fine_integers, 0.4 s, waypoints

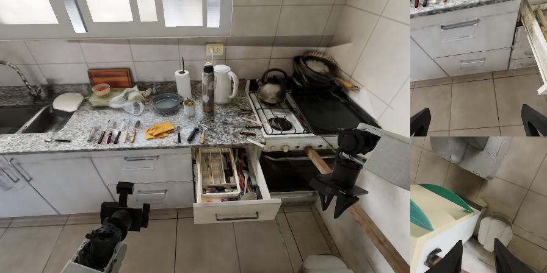R 445 -296 219, -43 14 -89, 84 41 -34, 31. L 490 300 157, 79 9 -60, 1 -99 -14, 89. Base. Head 0 42. Camera 156 58 761, 74 1 -67, 1 -100 0
44489,-29643,21906,-14857,-22343,1710,3145,49035,30014,15667,-26989,884,-13278,8891,0,0,0,0,7351

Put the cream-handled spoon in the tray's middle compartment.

44488,-29643,21906,-14869,-22351,1688,3178,49035,29993,15664,-26992,880,-13271,8882,1834,938,-19,0,7351
